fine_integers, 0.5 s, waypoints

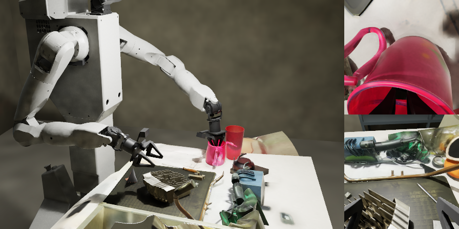R 447 -247 199, 93 0 -36, 0 -100 1, 89. L 594 201 79, 15 -11 -98, -79 58 -19, 13. Camera 997 -1600 931, -31 88 -34, 94 34 0
44700,-24691,19868,25865,62,17683,8895,59421,20143,7944,-13822,27218,-2589,1268

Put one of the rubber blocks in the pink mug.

44802,-24593,20048,25864,64,17682,8895,60631,20030,7084,-13731,27046,-2674,2403
